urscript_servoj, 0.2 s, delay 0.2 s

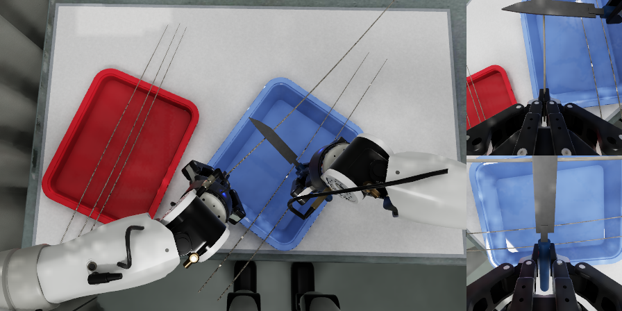R joints -65 -16 86 -94 17 28 70, 364 -13 156, 8 17 -98, 75 -66 -6, 15. L joints -47 42 -77 -119 -47 28 -71, 350 139 159, 40 -15 -90, -69 -69 -20, 4. Camera 290 113 837, 15 1 -99, 2 -100 -1
servoj([-1.1268, -0.2744, 1.4925, -1.6433, 0.2960, 0.4940, 1.2291]) # right
rq_move(211) # right
servoj([-0.8236, 0.7361, -1.3352, -2.0857, -0.8193, 0.4804, -1.2315]) # left
rq_move(244) # left

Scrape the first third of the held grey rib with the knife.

servoj([-1.1185, -0.3440, 1.4249, -1.5207, 0.2922, 0.2991, 1.2234]) # right
rq_move(255) # right
rq_move(250) # left
